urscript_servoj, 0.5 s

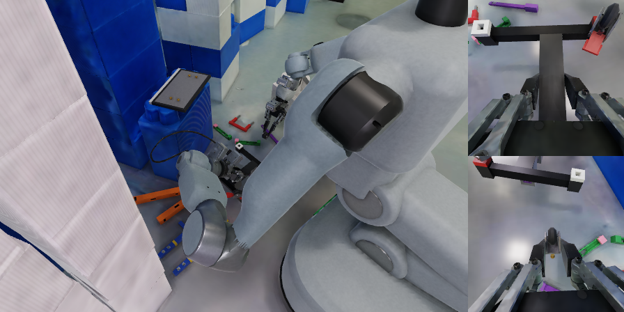R joints -14 47 -50 68 13 5 -55, 440 -139 130, -7 55 -83, 98 19 5, 22. L joints 49 -53 11 -76 1 -1 57, 365 67 104, 0 -71 -71, -100 0 0, 34. Camera -143 566 1000, 50 -44 -75, -66 -75 0
servoj([-0.2523, 0.8258, -0.8758, 1.1860, 0.2328, 0.0903, -0.9525]) # right
rq_move(200) # right
servoj([0.8608, -0.9322, 0.1873, -1.3334, 0.0227, -0.0139, 0.9964]) # left
rq_move(169) # left

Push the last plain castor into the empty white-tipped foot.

servoj([-0.3145, 0.8873, -0.7708, 1.1340, 0.3823, 0.1436, -0.9552]) # right
rq_move(255) # right
rq_move(255) # left
